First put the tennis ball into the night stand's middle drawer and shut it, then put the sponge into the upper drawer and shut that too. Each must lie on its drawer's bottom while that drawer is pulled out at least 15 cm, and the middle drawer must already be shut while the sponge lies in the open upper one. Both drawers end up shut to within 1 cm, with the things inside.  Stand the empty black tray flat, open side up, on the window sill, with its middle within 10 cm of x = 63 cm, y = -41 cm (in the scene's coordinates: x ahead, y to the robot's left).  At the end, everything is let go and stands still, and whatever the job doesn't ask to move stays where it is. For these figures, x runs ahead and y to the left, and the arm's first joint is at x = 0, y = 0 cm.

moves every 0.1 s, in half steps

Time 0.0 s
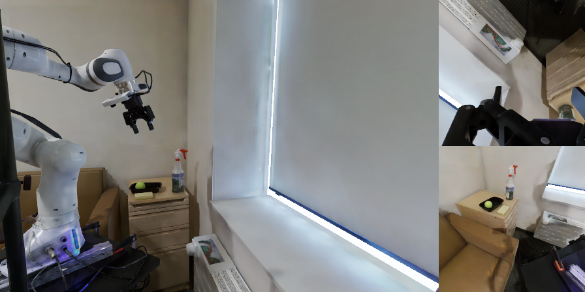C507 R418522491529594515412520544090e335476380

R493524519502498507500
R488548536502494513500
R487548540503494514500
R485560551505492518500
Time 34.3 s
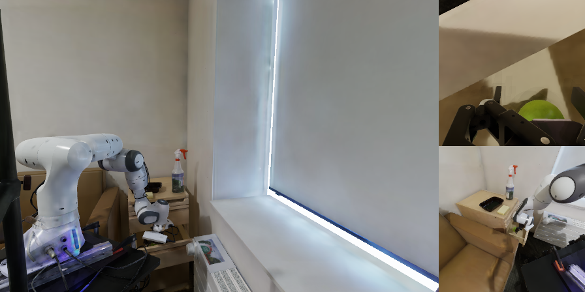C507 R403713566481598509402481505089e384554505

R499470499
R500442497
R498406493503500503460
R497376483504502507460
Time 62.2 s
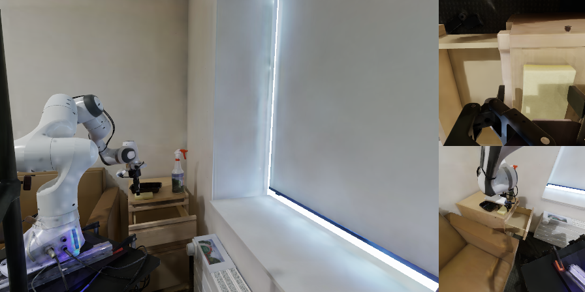C507 R371629593514599502467503594082e340498497

R505536532507500501500
R505538532507500501500
R505538532507500501500
R508540532507500501500
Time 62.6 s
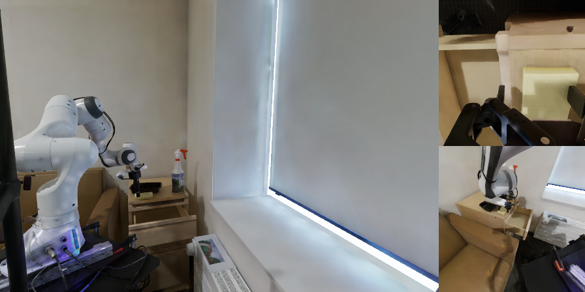C507 R371632594514599502467503594082e340500498

R507534531
R507528531
R505524530
R505520530
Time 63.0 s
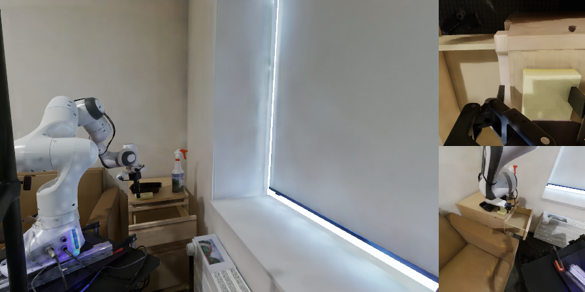C507 R371634594514599502467503595082e340501499

R505520530
R506518525
R505516518
R502510510
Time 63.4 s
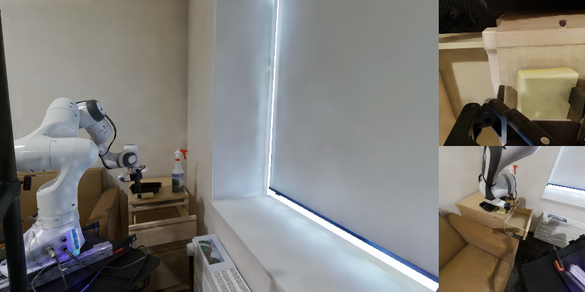C507 R371635598513599505468500595082e341503500

R501508501
hold
R499496499
R497490500
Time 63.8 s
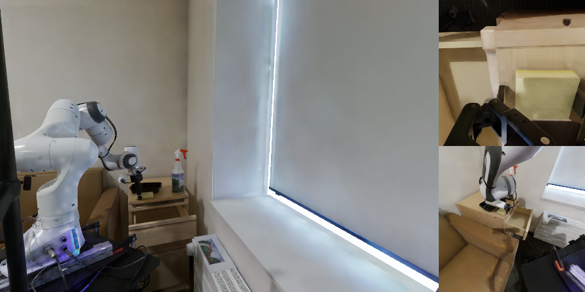C507 R372637598514599505467500594082e341505501

R497490500
R497492497
R500492494
R498494493
R498494493
R498494493
